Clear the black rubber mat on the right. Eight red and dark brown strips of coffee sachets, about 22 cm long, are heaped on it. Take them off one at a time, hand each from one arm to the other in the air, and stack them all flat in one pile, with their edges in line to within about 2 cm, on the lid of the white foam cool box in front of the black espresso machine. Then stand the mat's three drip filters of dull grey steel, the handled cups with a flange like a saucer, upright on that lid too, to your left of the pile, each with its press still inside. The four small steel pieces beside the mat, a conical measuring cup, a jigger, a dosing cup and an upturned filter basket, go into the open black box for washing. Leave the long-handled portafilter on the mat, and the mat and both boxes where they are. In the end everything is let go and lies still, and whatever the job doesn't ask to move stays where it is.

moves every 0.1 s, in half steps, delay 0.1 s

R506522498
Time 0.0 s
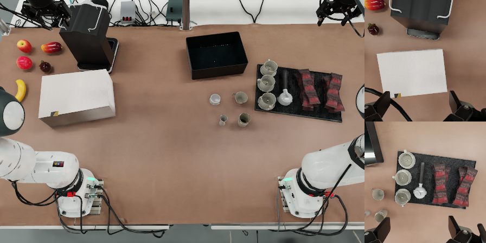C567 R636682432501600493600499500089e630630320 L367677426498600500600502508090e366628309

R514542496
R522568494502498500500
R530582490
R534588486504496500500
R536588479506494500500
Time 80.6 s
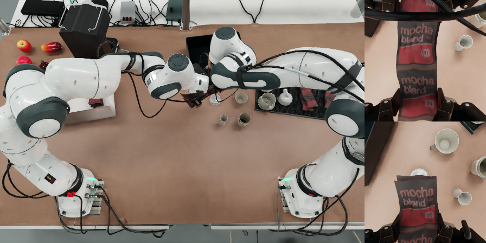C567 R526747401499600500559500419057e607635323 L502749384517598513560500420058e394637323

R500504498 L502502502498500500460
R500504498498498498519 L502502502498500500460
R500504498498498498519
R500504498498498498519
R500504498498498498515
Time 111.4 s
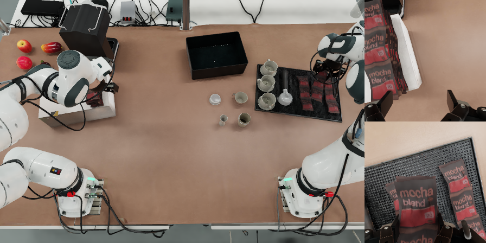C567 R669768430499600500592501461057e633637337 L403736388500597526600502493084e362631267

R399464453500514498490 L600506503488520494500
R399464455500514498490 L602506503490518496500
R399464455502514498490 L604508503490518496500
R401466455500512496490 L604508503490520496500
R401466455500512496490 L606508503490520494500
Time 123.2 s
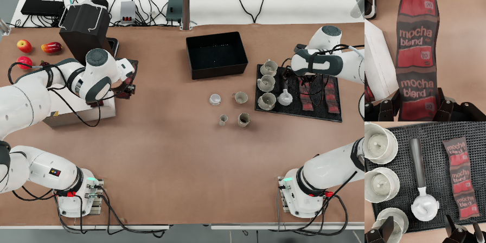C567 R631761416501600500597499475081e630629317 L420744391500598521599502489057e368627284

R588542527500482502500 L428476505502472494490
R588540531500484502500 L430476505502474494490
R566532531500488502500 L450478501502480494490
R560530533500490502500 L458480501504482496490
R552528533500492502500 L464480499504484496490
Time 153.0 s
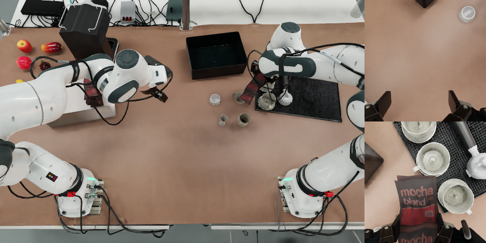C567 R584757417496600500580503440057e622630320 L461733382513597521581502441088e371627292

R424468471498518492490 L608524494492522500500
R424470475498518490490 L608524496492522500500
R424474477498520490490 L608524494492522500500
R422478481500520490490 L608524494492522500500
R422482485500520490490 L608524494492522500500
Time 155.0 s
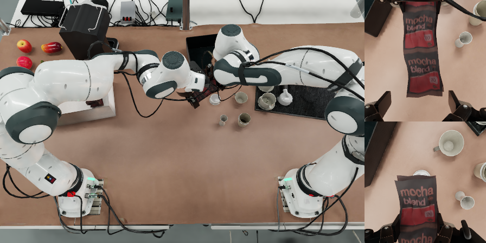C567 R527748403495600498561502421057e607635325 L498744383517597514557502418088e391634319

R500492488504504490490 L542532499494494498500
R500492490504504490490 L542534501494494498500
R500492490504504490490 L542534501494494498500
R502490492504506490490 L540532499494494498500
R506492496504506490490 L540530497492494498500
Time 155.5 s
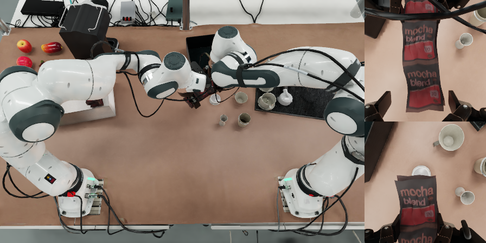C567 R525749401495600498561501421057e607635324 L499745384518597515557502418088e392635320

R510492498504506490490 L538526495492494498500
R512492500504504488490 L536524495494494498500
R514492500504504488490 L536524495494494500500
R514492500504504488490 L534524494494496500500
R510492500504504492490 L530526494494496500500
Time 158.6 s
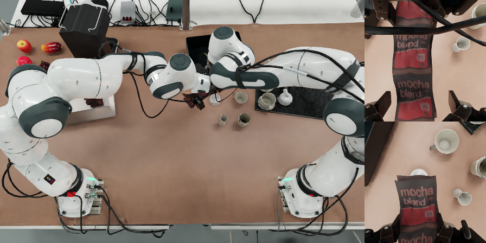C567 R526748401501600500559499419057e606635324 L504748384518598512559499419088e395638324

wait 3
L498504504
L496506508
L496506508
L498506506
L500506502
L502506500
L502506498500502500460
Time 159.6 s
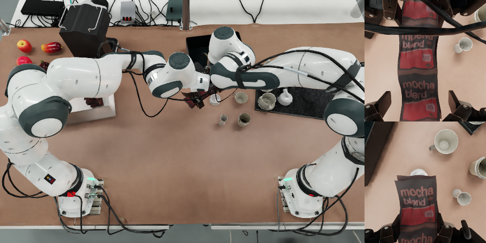C567 R526747400501600500559499419057e606635324 L503748385518598512560499420088e395638324

L502506498500502500460
L502506500500502500460
L502504500500502500460
L502504500500502502460
L502504500500502502460
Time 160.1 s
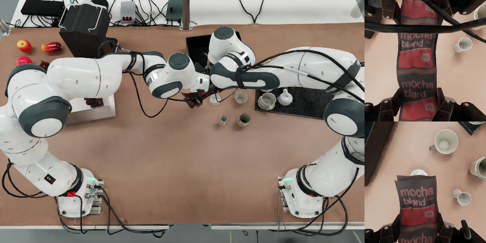C567 R526747401501600500559499419057e606635324 L503749385518598512560499420057e395638324

R498500500500500502520 L502504502500502502460
R498500500500500502520 L502504502
R498500500500500502520 L502504502
R498500500500500502514
R510492508500500502507 L484498490
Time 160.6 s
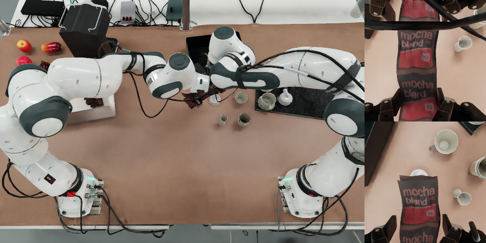C567 R526747401501600500559500419075e606635324 L503750384518598512558499419057e395638324

R520484516 L468492478
R536474525500498500510 L444488465500496500490
R550468529498498500506 L423484455
R564474523498496500509 L403474457502488496490
R572484517496494500500 L388468464502482496490
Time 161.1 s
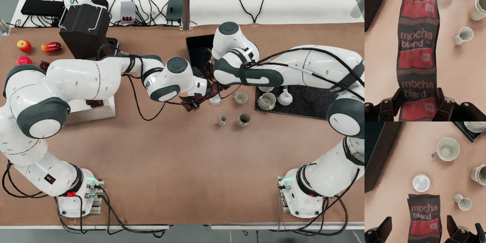C567 R530744405500600502560501420086e608634323 L499752381516598510558499419057e394637322

R576502503496492500500 L380462482504474496490
R576518493494492500500 L380460494504470496490
R572528487496490500500 L382460504504466496490
R568532487496490502500 L386462508504462496490
R566532489498490504500 L388464510504460496490
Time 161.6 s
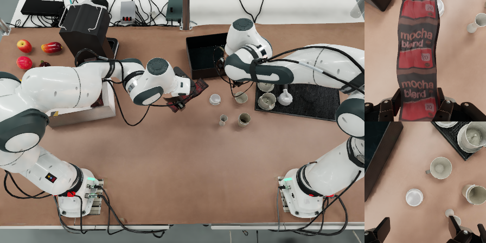C567 R544744407502600501564499423090e613632320 L481749380515598513568499426057e384630311

R566532491498490504500 L390464510504458496490
R566530491500490504500 L392464508502458496490
R566530491500490504500 L392464508502458496490
R566530491500490504500 L390464508502458496490
R566528491498490504500 L390464506502456496490
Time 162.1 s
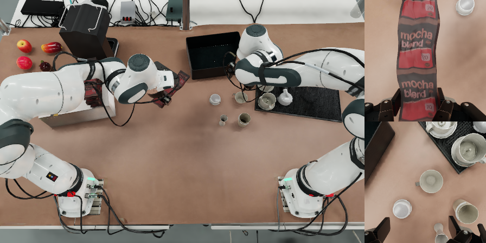C567 R557751406502600500569499428090e617631318 L464746384512598516580500441057e377628302

R566528491498490504500 L388464504502456498490
R566528493500490504500 L388464502502456498490
R564528495500490504500 L388462502502456498490
R564528493500490504500 L390462502502458496490
R564528493500488504500 L390464500502458496490
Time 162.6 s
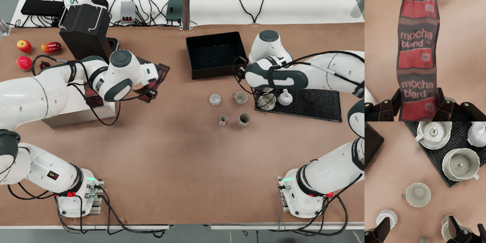C567 R570757406502600500574499433090e620630316 L447742388508598519591500459057e372627294

R564526493500488504500 L390464500502458496490
R566526495500490504500 L392466500502456496490
R566526495500490504500 L394466501502456496490
R564526495500490504500 L394466501502456496490
R564526495500490504500 L394466501500458498490
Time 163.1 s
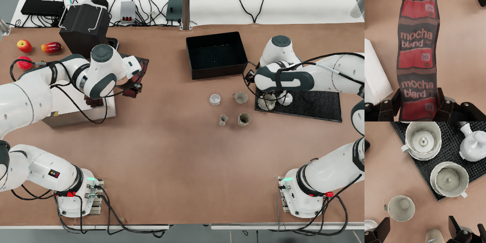C567 R583763405501600500579499439090e622629315 L429738392504598521598500478057e367627286

R564526495500490504500 L394466501502458498490
R562524495502490502500 L398468501502458498490
R544516497502494502500 L422472495502466498490
R538514499502494502500 L430474493502470498490
R534510498502494502500 L436476493504472498490
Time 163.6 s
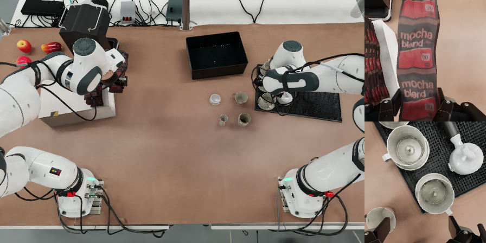C567 R594768404501600500583499444090e624629316 L414735395501598521600500497057e366628280

R534510500502494502500 L438478493504474498490
R532508500 L444478493504476500490
R528506500500496502500 L448480491502478500490
R522504502 L454480489502480500490
R518504502500496502500 L458480489504480500490
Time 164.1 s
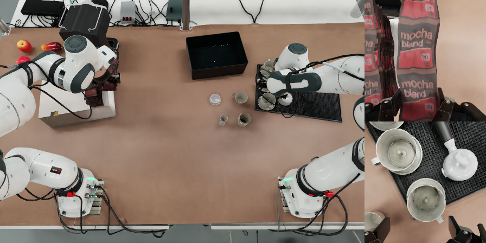C567 R600771403501600500584499446090e625629316 L406734396500598521600499506057e365628278

R516504504 L460480491504482500490
R516504504 L462482489504482502490
R516506504502498502500 L460482489504482502490
R514504504 L462482489504484502490
R510504504 L468482490504486502490
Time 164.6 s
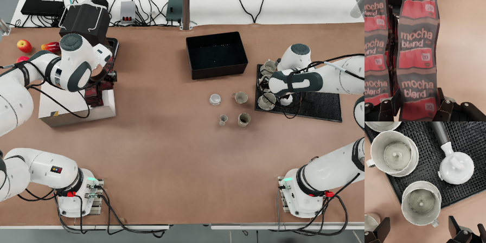C567 R603771403501600500585499448090e625629316 L403733397499598521599499511057e366628277

R506502504 L472484488504488502490
R504500504 L476484486504488502490
R502500504 L478486486504490502490
R502500506 L478486486504490502490
R502500504 L480486488504492502490
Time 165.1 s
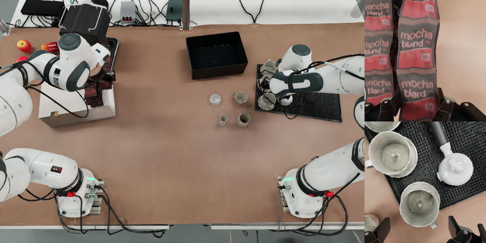C567 R604772403501600500586499448090e626629316 L401732397498598521599499514057e365629276

L484488490502494502490
L492492494
hold
L502502504
L504506506
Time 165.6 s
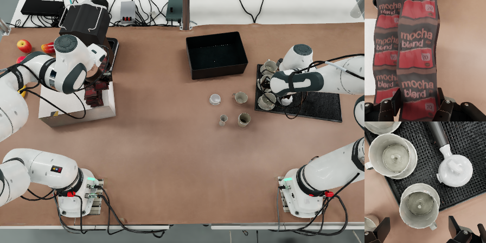C567 R604772404500600500586500448090e626629316 L398730395497597523598499517057e365630271

L504506506
L504506506
L504506506
L504506506
L504506506
L504504506
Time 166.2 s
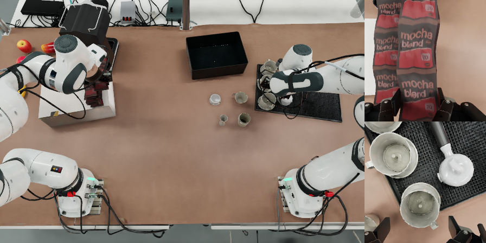C567 R604772404500600500586500448090e626629316 L398730395496597522598500517057e365630271

L504502506
L504500506
L504496508
L504496506
L504496506
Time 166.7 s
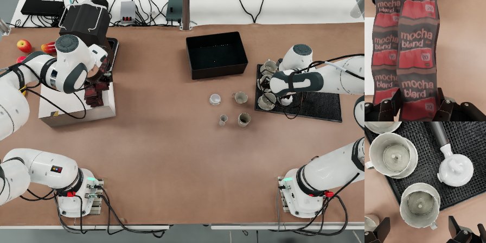C567 R604772404500600500586500448090e626629316 L399731395496598521598500517057e365629273

L502498502
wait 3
R498522506 L480500496
R496542510 L460502489
R496562510 L436502483
R498576510 L416502475
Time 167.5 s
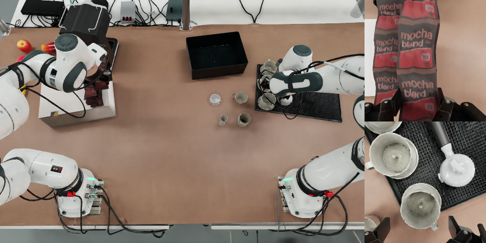C567 R603773404500600501585501448090e625630318 L397731396496598522598500518057e365629273

R500574508 L408510467
R500566506 L411514461
R500552504 L435520461
R500540504 L460524467504504498490
R500526504 L480526474504504498490
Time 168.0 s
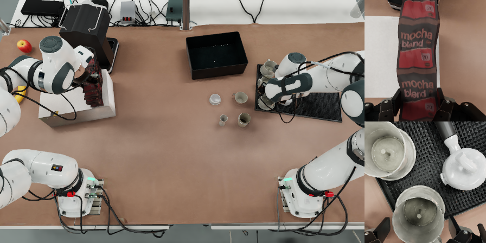C567 R603784404500600500585500448090e622632326 L383734394496598520598500520057e364630270

R500516506 L490526478504504500490
R500510506 L492516482504506500490
R500506508 L492508484504504500490
R500506506 L494504484
R500506506 L494504484
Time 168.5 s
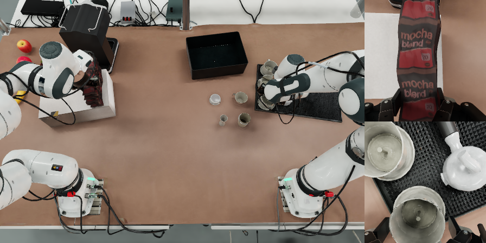C567 R603786403500600500585500448090e621633328 L382738393496598521598500519057e364630270

R500504506498498500492 L494504484
R500500506498498500492 L494504484
R498498506500498500485 L492502484502504500528
R498494504498500500492 L494502484500504500528
R498492502498500500485 L494502486500502500528
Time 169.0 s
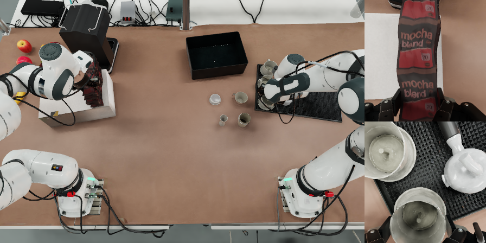C567 R604786404500600500586500449079e621633328 L382738393496597522598500518061e364631269

R500490500498500500490 L496500490500502498520
R500486500498500500460 L498498498500500498507
R500484500498500500460 L500494502
R500462498498500500460 L502476504
R500442496 L502460504
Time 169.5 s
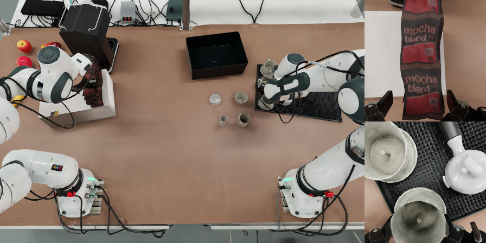C567 R603786405500600501586501449077e621633328 L381738391496597522598500517084e363632266

R500414494 L506436504
R502390492 L512418502
R504402490 L512434502
R508424486 L514456500
R512452484 L514482498
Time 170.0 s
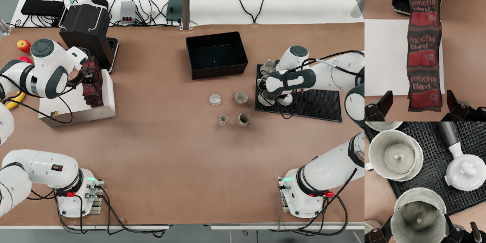C567 R602776406498600500586501449077e623631322 L381728391496597524598500518084e363633262

R514474482 L514496498494500498500
R514484480 L514498498494500498500
R514484480498500494490 L514498498494500498500
R512482484 L516498500
R508482490 L516498502
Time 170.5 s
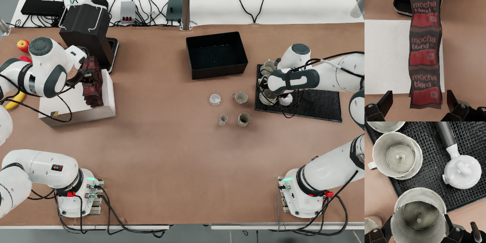C567 R603774405499600499586500450077e624630319 L381727391495597523598500518084e362634261

R506484494 L514500504
R504490496 L510504506
L504506506
L502506506
R500506502 L500506504
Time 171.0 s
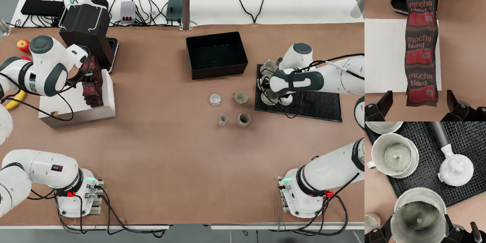C567 R603771404500600500586500449077e626629316 L383726391496597522598500518084e362634262

R498506504 L500502504
R498506504
R498506504
R498506504
R498506504
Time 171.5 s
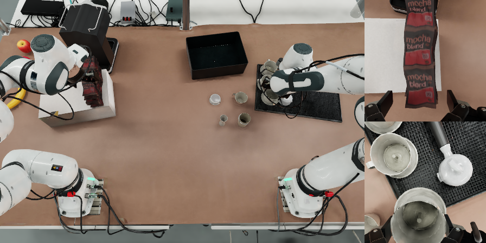C567 R604771404500600500586500448077e626629315 L383727391496598521598500517084e363633263

R498506504
R498506504
R492480506 L518488500
R486454506 L538476503
R464438503500502500490 L562478507502500500505
R444426499 L578484507500498500505
R422436491502504500490 L580494507498496500505
R410452485502506500490 L574502509
R404470481502506500490 L550506509496496502500
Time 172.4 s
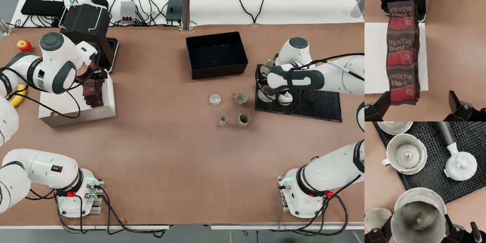C567 R596764405500600500585499447077e626629313 L394723393497597524599499516089e363632264

R404480481500506500490 L528506506
R406486483 L512506504
R406488489498506500490 L504504502
R404492493498506500490
R400498495498508500490
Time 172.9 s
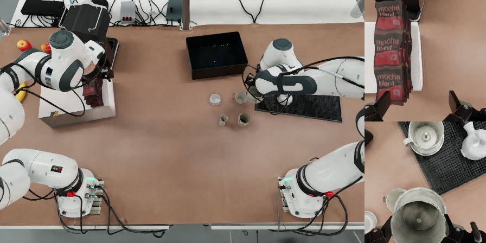C567 R579761401500600501583500444077e623629312 L399724394497597523599499516089e365631268

R398502497498508500490
R396504495496506500490
R398504497496506500490
R398504497496506500490
R398502497496506500490
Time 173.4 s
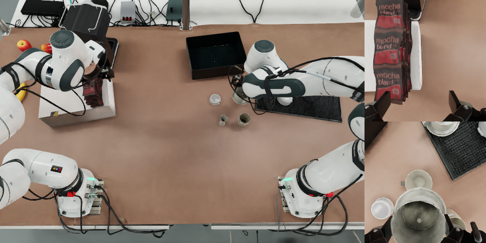C567 R562761399500600501580501440077e618630315 L399724394497597522598499518089e365631268

R396502497496506500490
R396504497496506500490 L496498500
R396504497498506500490 L496498500
R396508495498506498490 L496498500
R396510495498506498490 L496498500
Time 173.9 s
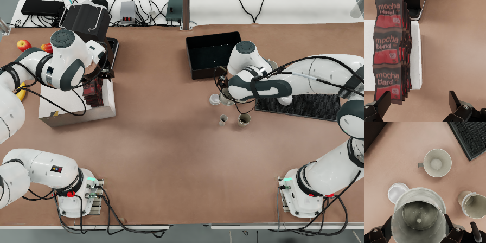C567 R545761397500600501577501436077e612632320 L399724394497598522598499518089e365631269

R396514495496506498490 L496498500
R394518495496506500490
R396522497496506500490
R396526497496506500490
R396530495496506500490
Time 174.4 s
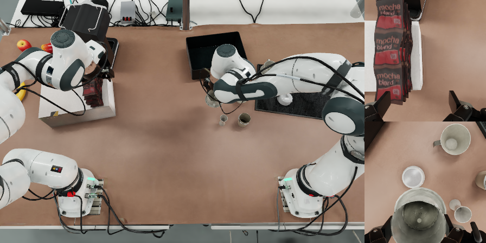C567 R528763395500600501574501433077e605636326 L399724394496597522598500518089e365631269

R396532495496506500490
R396534493496506500490
R398536493496506500490
R398536493498506500490
R398538493498506500490
